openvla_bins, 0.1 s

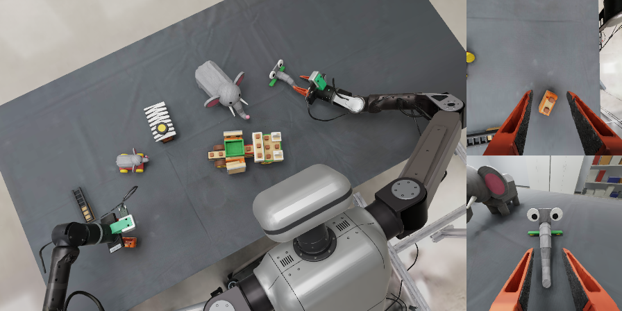R 248 -265 1313, -78 -43 46, 56 -81 18, 42. L -333 242 1128, 40 16 90, 39 86 -33, 50. Camera 1281, 0 -21 -98

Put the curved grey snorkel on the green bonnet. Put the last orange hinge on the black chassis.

128 127 127 129 128 128 110 126 131 130 129 127 134 132
